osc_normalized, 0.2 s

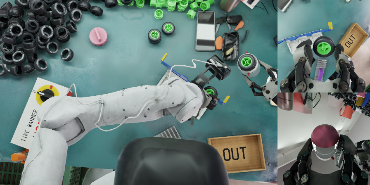R 457 -314 213, 70 70 -15, -70 64 -31, 60. L 363 -177 224, 24 -48 -84, -69 -70 20, 49. Camera 167 31 1299, 17 1 -99, 7 -100 0

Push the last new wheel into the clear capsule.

[0.000, 0.000, 0.000, 0.000, 0.000, 0.000, 0.68, 0.162, -0.151, 0.203, -0.120, 0.008, 0.038, 0.89]
